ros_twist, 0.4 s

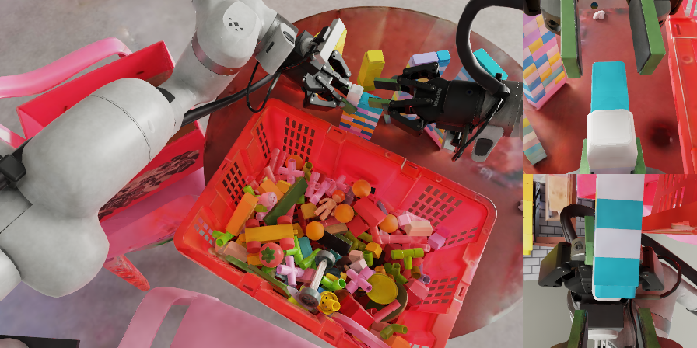R 526 -231 234, 30 91 -28, -95 29 -8, 36. L 542 -193 175, -33 -81 -49, -93 37 1, 24. Camera 102 -74 878, 37 6 -93, 6 -100 -4

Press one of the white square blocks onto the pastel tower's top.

right_twist: {linear: {x: -0.076, y: 0.008, z: 0.040}, angular: {x: -0.54, y: -0.02, z: 0.51}}
right_gripper: {position: 0.035}
left_twist: {linear: {x: 0.000, y: 0.000, z: 0.000}, angular: {x: 0.00, y: 0.00, z: 0.00}}
left_gripper: {position: 0.000}
